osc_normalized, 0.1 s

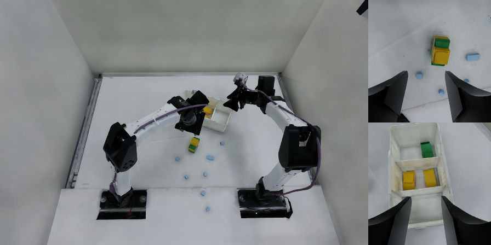R 417 -173 180, 45 81 -38, 88 -48 1, 44. L 276 11 143, 34 -14 -93, -34 -94 2, 58. Camera -179 38 963, 52 0 -86, -1 -100 0

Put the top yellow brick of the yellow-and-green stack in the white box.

[0.001, -0.032, -0.018, -0.015, 0.022, -0.035, 0.06, 0.001, -0.040, -0.057, -0.012, -0.009, 0.031, -0.23]
